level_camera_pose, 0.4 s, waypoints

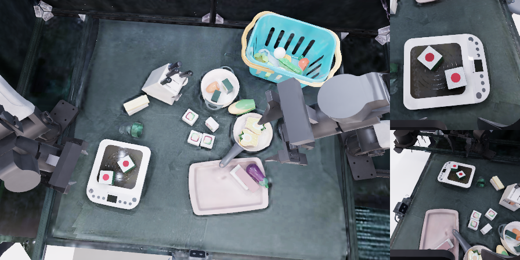R 147 518 121, -74 67 -10, -12 2 99, 74. L -312 704 92, 52 84 -15, -29 1 -96, 74. Camera 791, 0 96 27, 100 0 0
R537630280426567490488502599074 L422676273552584485471501404074

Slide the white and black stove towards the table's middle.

L420678275555583490480501402074
